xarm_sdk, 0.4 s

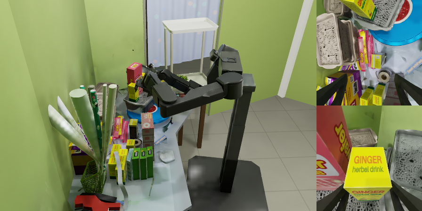R 553 -276 253, 85 -27 -46, -31 -95 0, 63. L 521 58 341, 40 -28 -87, -92 -8 -39, 77. Camera 197 1563 1295, 12 -82 -56, -99 -14 0
right.set_servo_cartesian([552.7, -276.3, 252.8, 179.8, -62.7, -17.6])
right.set_gripper_position(533)
left.set_servo_cartesian([520.8, 58.4, 340.6, -155.7, -16.8, -92.2])
left.set_gripper_position(658)

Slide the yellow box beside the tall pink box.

right.set_servo_cartesian([534.9, -270.0, 254.9, 179.9, -62.4, -17.8])
right.set_gripper_position(635)
left.set_servo_cartesian([520.7, 58.2, 340.5, -155.8, -16.8, -92.1])
left.set_gripper_position(669)
